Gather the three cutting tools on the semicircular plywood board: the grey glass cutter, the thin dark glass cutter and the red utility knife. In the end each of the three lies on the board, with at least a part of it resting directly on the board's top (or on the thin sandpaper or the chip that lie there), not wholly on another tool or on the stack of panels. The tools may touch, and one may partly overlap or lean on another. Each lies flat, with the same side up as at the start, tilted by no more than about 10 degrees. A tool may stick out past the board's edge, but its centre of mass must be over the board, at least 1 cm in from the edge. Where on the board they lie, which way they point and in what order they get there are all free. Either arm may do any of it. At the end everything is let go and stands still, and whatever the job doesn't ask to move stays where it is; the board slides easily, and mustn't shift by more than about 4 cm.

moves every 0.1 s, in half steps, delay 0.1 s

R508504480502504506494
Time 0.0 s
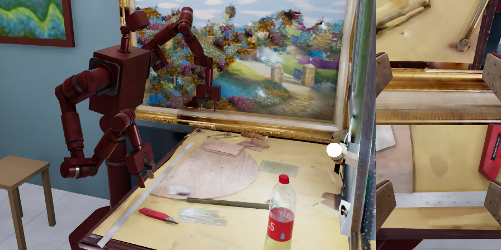C520 R459691598523597494464502407074e399675602 L531676795499600498405500531074e496549765

R520506461503508509494 L499502496
R532508431505510513491 L499502496
R542514406506512517492 L499500496
R546512400505514515492 L497500497
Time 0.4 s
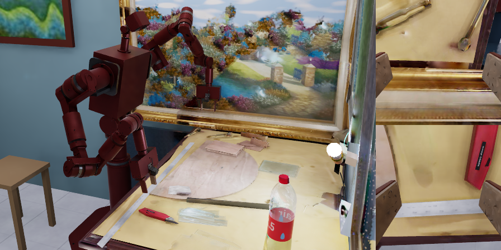C520 R463693588513599496458502409064e404672597 L531676795499600498405500531074e496549765

R545510403505514515493
R535508426505512513500
R525504451504510511500
R513500476502506506500
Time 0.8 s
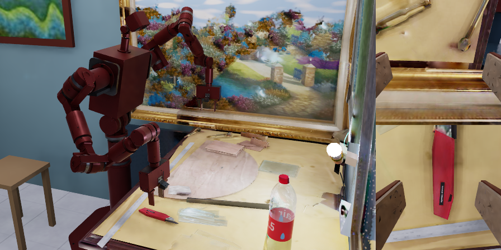C520 R471696570501600500450500413057e414664589 L531676795499600498405500531074e496549765

R506498493
hold
hold
R499516503502498499500
R495534508
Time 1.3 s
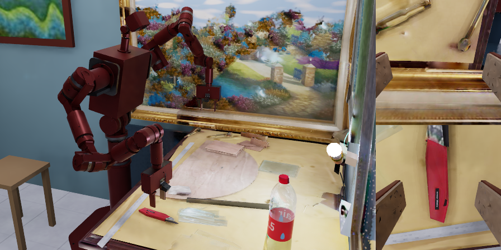C520 R472696568499600500449500414057e416663588 L531676795499600498405500531074e496549765

R495552508
R496564506502498499500
R497550503
R501534502
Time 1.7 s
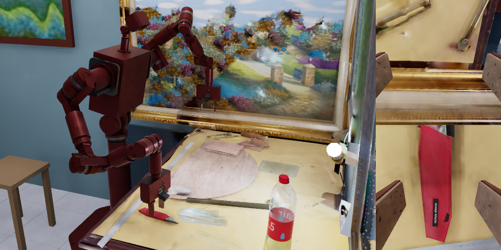C520 R470707568499600500450500414057e411666591 L531676795499600498405500531074e496549765

R503522501
R500516500
R500508500499500498460
R502502499499500498460
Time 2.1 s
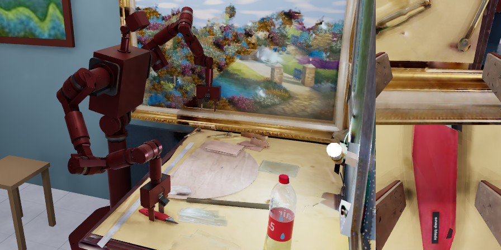C520 R470712569500600501450500414057e410667592 L531676795499600498405500531074e496549765

R502500499500500500469
R503500501500500500470
R502500499500500500470
R502500499500500500470
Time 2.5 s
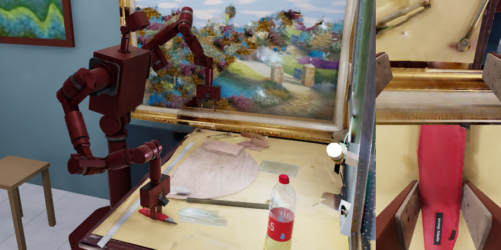C520 R470712569500600501450500413031e410668592 L531676795499600498405500531074e496549765

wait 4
R501476504
R502454506
R514452531
R523456558
R534476588
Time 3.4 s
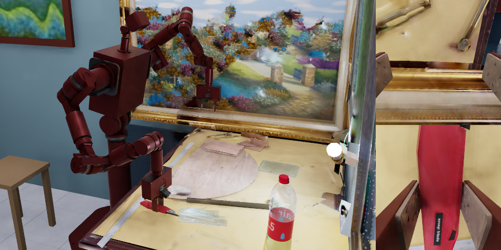C520 R472704574500600500450500414031e414667593 L531676795499600498405500531074e496549765

R542494608
R544498616
R545498618
R546500621500500500490
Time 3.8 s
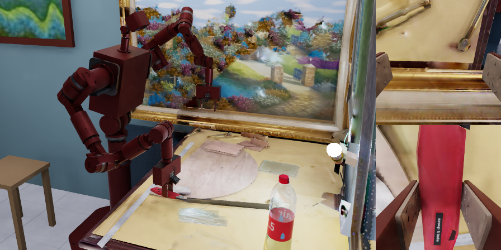C520 R481702596500600501450500414031e423668605 L531676795499600498405500531074e496549765

R546500620
R545498622
R543498618500502500490
R544504614
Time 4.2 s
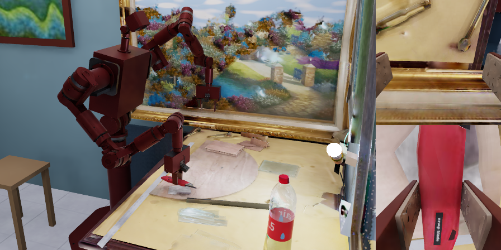C520 R490702622499600500449500414031e431669621 L531676795499600498405500531074e496549765

R541510606
R526526571
R514538538e493506539
R504532518e490508525
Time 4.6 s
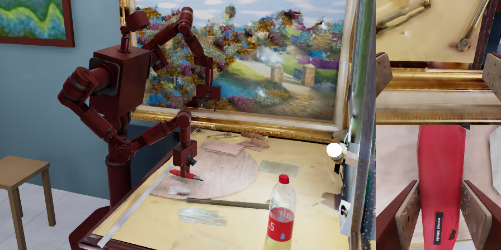C520 R498704640500600500449500414031e436667633 L531676795499600498405500531074e496549765

R500520506
R500510500
hold
hold
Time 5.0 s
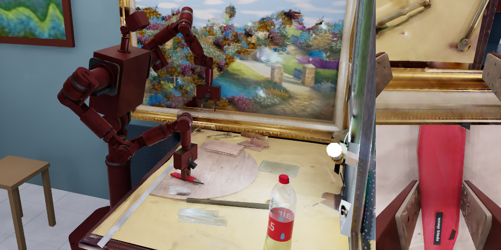C520 R498710642500600500449500414031e435668636 L531676795499600498405500531074e496549765

hold
R500500500500500500514 L487514498500510500485
R500498500500500500514 L474526499502518499485
R500478500500500500508 L455546499502522499480e525490533
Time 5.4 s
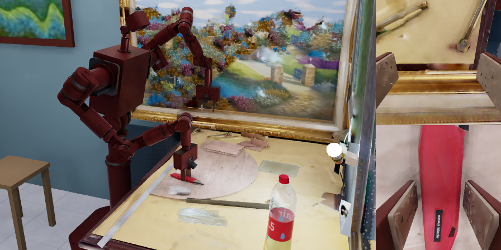C520 R498710642500600500449500414041e435668636 L530677795499600498407500536063e497549765

R500458500 L440564499502528499483e542494546
R496430495 L434566501502528499482
R492410490499500498500 L436566500501524497486
R473420467497496492500 L451550501504522499500
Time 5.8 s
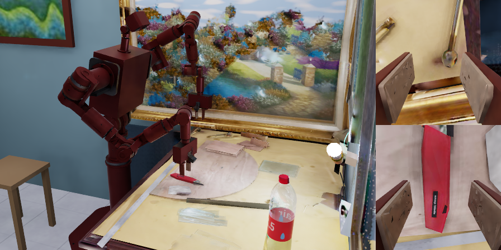C520 R497699641500600500448500414046e437666634 L517691794500600499417501556035e504552769

R455438448495490487500 L467534502504518499500e537514527
R436460430495490485508 L483516500500510500500e539492548
R426474419495490485508 L492504501
R427480418495488485507
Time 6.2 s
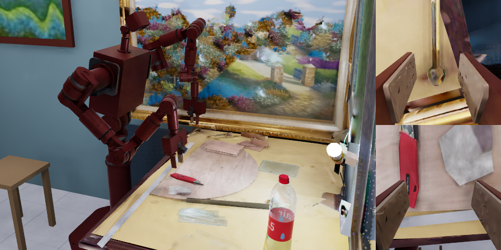C520 R487686629510599497455502411052e434667625 L511697794500600500424500565033e508557770

R431482421494488483505
R449486442493492486500
R467490463494492489500 Le509494518
R482496481498496494500 Le508494516
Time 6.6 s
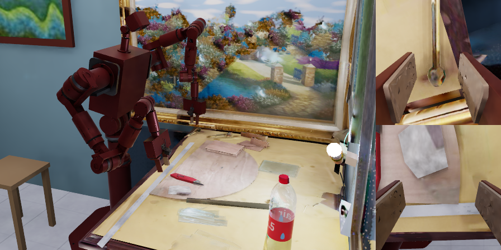C520 R474682615521598494462502407058e423672613 L511697794500600500424500565033e509557770

R494500496
hold
hold
hold
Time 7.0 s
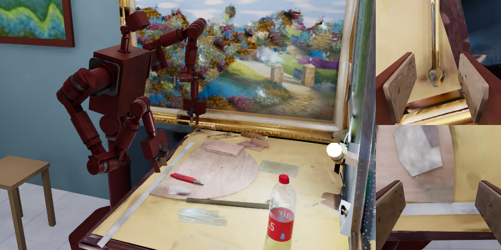C520 R473682613523597493463502407058e420672612 L511697794500600500424500564033e509556771

hold
hold
hold
hold
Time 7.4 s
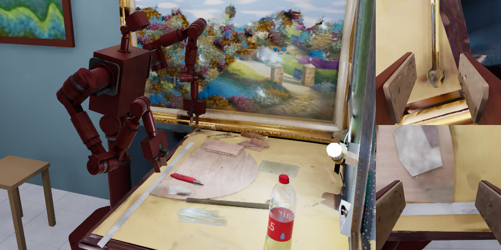C520 R473682613523597493463502407058e420672612 L511697794500600500424500565033e510557771

L504516501
L507534502
L503550503
L503560501
L501548502
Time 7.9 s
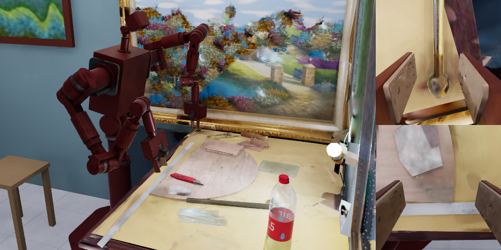C520 R473682613523597493463502407058e420672612 L512703794500600500424500564033e512564769

L498532501
L498522501e516518509
L498514501e516508515
L498508501502496499467
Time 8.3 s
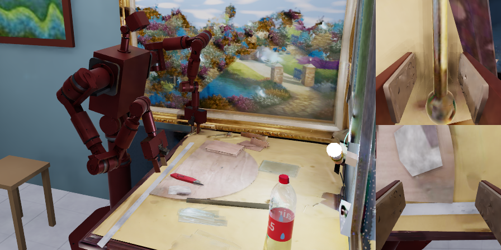C520 R473682613523597493463502407058e420672612 L512711794500600500424500565033e515573767

L500502500502498499467
L500500500500500500485
L500500500500500500485
L500500500500500500485
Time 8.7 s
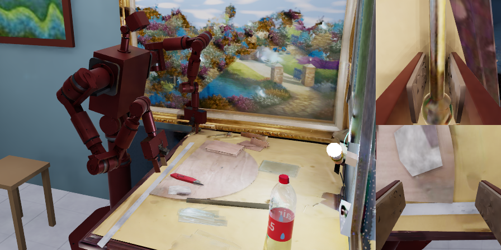C520 R473682613523597493463502407058e420672612 L512712795501600501423500564016e515572767

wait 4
L501476497
L502452495
L512446470
L519448446499498498490
L529470417499492498490
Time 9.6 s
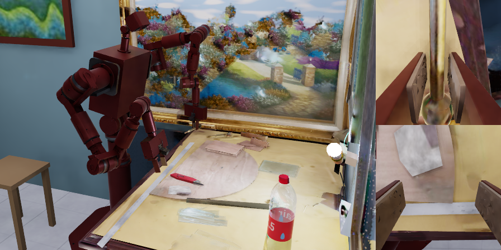C520 R473682613523597493463502407058e420672612 L513703790500600501423499564016e513563770

L541490391498488501490e500476517
L543498380498486501490e509496512
L539498379500484500490
L535508391500484500490
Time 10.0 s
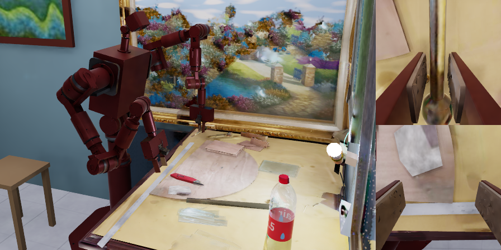C520 R473682613523597493463502407058e420672612 L522700767501600500417500556016e512558773

L530518402500484500490
L520534437500488500490
L511546466498492501490e516550486
L504536488e512536493
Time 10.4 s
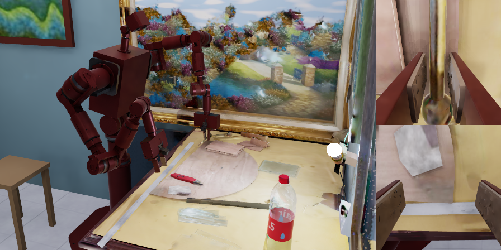C520 R473682613523597493463502407058e420672612 L528705749501600500411501547016e514564769

L497524499
L496512501
hold
hold
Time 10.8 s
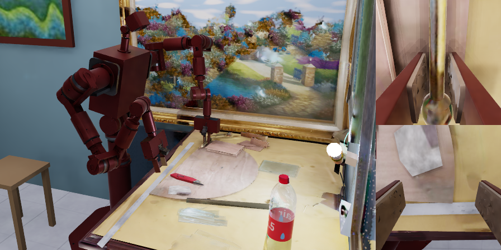C520 R473682613523597493463502407058e420672612 L527710749500600500411500546016e515569768

hold
L502500499500500500514
L500500500500500500511
L500478500
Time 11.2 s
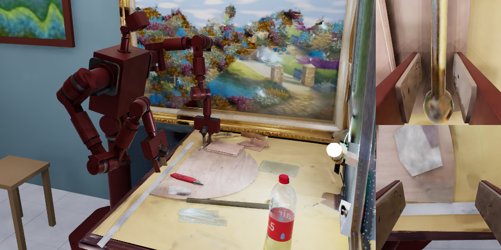C520 R473682613523597493463502407058e420672612 L528710748500600500411501546026e515568768

L500458500
L507438506503512497500
L513422512504524494500
L529440532505540490505
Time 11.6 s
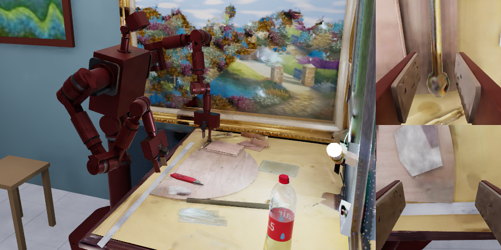C520 R473682613523597493463502407058e420672612 L528700749501600501414501551027e513561770

L545464552508554486505
L557488573510562486507
L566504587510566486506
L566508589510564486506
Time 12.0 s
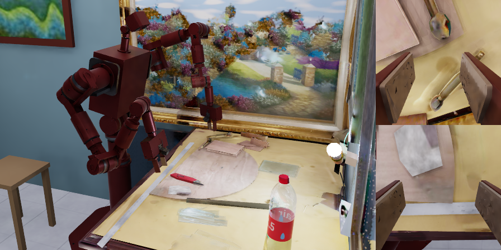C520 R473682613523597493463502407058e420672612 L538694763512599505444503583036e511554774

L562510582508562486505
L546506562509554488500
L529504538507546491500
L514502516504524494500e473526450
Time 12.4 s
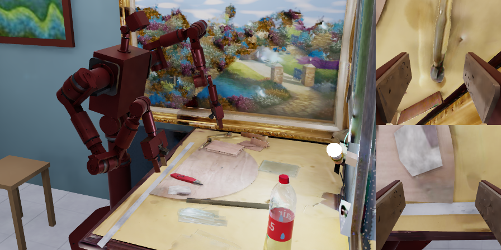C520 R473682613523597493463502407058e420672612 L550695778523597503485500599041e509557769

Le488510479
hold
hold
hold
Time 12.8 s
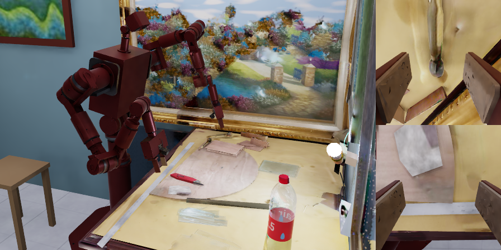C520 R473682613523597493463502407058e420672612 L551695779526597503492499600041e505561763

L500518500
L499534498
L497550497499500503500
L497560499e519556489
L496548499
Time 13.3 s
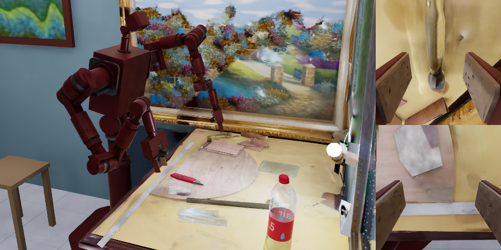C520 R473682613523597493463502407058e420672612 L551703779525597502492500600041e507568760

L496532499
L497520499
L498514501e512508510
L500508500500500500460e513500512
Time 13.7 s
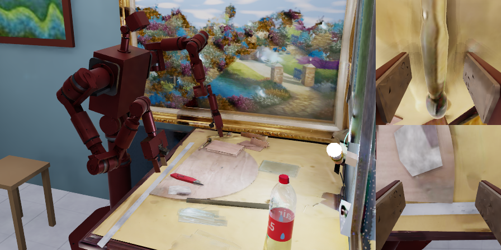C520 R473682613523597493463502407058e420672612 L550709779524597503491500600041e508574758

L501502502500498500460
L500500500500500500484
L500500500500500500484
L500500500500500500484
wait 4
L499476498
L499452498
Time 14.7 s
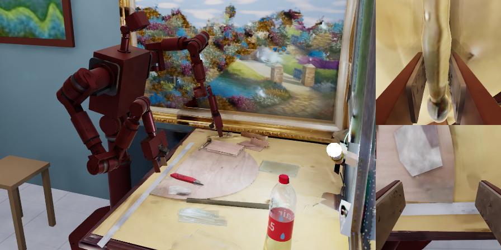C520 R473682613523597493463502407058e420672612 L550710779524597502492500600016e509573760

L493438481
L487432464
L473454431497504499490
L459480404499508498490
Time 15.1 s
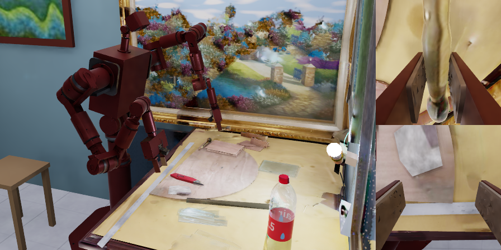C520 R473682613523597493463502407058e420672612 L547698773524597502492500600016e505561763

L449494389500516500490
L447498383500520500490
L445498386500522500490
L447500383500524500490
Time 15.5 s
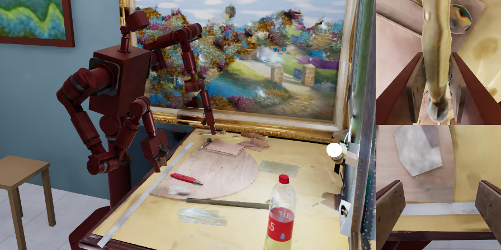C520 R473682613523597493463502407058e420672612 L536696749524597499504500600016e496558755

L445500384500524500490
L445500384500524500490
L454518404500522500490
L466534425500520500490
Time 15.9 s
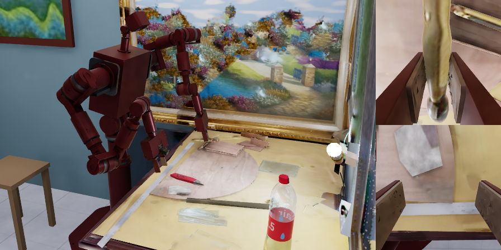C520 R473682613523597493463502407058e420672612 L525696724524597495521500598016e493560752

L477548455500514500490
L489558481
L495542493
L496526501
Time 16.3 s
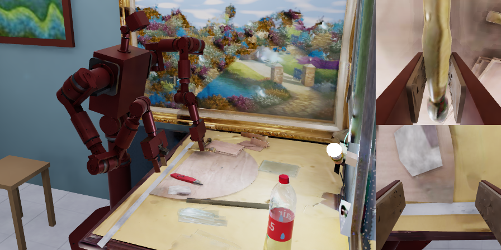C520 R473682613523597493463502407058e420672612 L521706715524597493529500596016e498570750

L498512501e515512505
Le513504506
hold
hold
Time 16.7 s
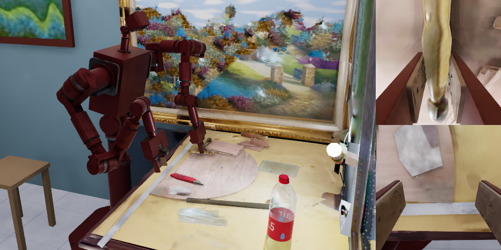C520 R473682613523597493463502407058e420672612 L521709715524597493529500596016e500573750

hold
L500500500500502500514
L500498500500502500511
L500480500
L500464500e522476526
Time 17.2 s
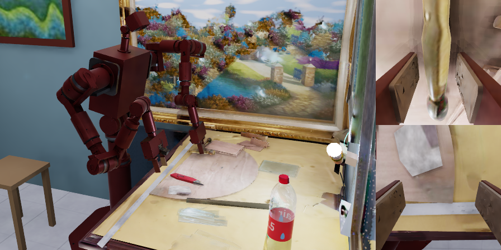C520 R473682613523597493463502407058e420672612 L520708715524597493530500596028e501572751

L503434501500500500508e525454540
L504410505500500500508
L506408517499500498517
L508412529499500498516
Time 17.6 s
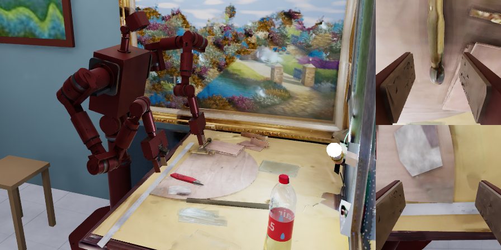C520 R473682613523597493463502407058e420672612 L520693716523597493530500595041e504562759

L508436529500500500513e510450550
L507462525500498500509e513470540
L503482514
L503494501
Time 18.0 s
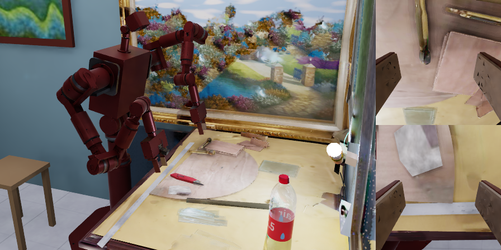C520 R473682613523597493463502407058e420672612 L521682722523597493529499596059e505552767

hold
hold
hold
hold
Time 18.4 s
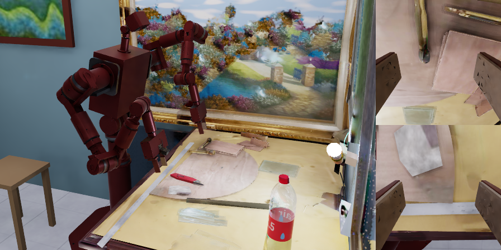C520 R473682613523597493463502407058e420672612 L521681722523597493529500596059e505552768

hold
hold
hold
hold
